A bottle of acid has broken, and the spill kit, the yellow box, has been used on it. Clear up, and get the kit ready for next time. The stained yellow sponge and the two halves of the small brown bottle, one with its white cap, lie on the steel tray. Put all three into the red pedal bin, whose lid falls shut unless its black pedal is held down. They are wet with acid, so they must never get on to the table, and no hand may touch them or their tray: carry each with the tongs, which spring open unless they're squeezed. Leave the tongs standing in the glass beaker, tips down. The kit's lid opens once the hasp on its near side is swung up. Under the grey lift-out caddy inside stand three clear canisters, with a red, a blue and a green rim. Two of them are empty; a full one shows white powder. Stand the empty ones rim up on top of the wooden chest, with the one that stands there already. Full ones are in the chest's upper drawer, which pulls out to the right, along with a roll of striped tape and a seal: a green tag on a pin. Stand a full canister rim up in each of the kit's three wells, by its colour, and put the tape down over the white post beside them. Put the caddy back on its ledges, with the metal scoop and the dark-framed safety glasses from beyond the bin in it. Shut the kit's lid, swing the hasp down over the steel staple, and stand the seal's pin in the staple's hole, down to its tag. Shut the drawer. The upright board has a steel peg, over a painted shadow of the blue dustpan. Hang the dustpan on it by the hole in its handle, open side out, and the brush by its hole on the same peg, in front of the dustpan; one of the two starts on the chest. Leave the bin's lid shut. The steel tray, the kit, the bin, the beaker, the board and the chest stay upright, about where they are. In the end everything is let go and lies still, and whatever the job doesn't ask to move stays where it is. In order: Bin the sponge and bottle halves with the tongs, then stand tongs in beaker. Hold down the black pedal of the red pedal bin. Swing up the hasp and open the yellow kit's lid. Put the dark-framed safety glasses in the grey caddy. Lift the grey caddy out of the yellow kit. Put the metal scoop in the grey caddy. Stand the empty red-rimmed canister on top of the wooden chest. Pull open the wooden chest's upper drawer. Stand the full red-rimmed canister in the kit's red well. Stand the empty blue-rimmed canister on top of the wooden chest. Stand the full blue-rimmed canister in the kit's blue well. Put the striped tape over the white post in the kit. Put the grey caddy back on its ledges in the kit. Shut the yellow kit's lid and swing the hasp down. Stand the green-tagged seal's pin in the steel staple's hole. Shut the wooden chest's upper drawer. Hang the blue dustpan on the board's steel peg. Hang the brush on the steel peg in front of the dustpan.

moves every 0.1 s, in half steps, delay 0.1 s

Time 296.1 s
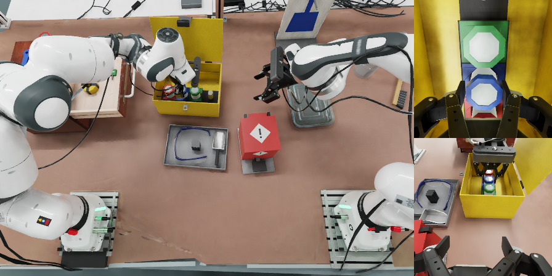C571 R535720376430571505508501600089e647605311 L462750392501600500491500400058e396618318

L495502494
L495500494
L496500496
L496498497
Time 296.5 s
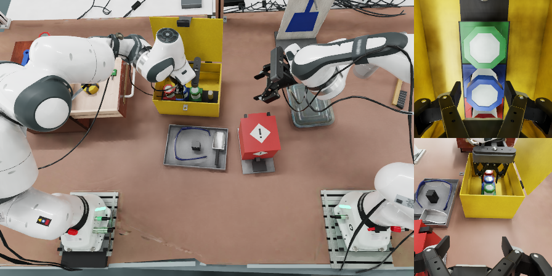C571 R535720376430571505508501600089e647605311 L462750392501600500491500400064e397618317

L496498497
L496498497
L496498497
L497498499
L497496499
L497470499
L497444499
L496402488
L497366477
L497344454
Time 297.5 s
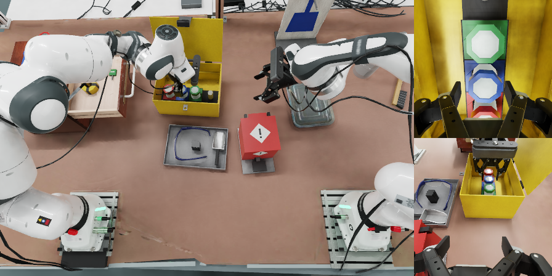C571 R535720376430571505508501600089e647605311 L461745392500600501491501400064e396615315

L493340434
L490340431
L487342435
L475358450
